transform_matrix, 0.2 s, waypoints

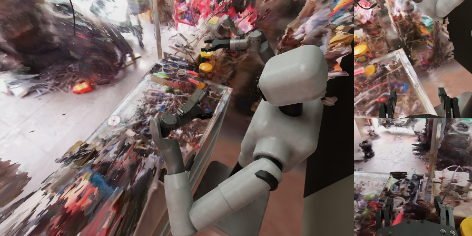R 470 -344 250, 94 22 -27, 23 -97 -1, 72. L 295 0 188, -25 -89 -37, -95 30 -10, 72. Camera 121 545 865, 30 -51 -80, -86 -51 0
right matrix: 0.267 0.227 0.937 0.470 0.049 -0.974 0.222 -0.344 0.962 -0.013 -0.271 0.250; gripper: 0.072
left matrix: -0.200 -0.948 -0.248 0.295 -0.328 0.303 -0.895 0.000 0.923 -0.098 -0.372 0.188; gripper: 0.072

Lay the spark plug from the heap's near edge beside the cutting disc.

left matrix: -0.279 -0.912 -0.302 0.286 -0.401 0.396 -0.826 -0.008 0.872 -0.109 -0.476 0.165
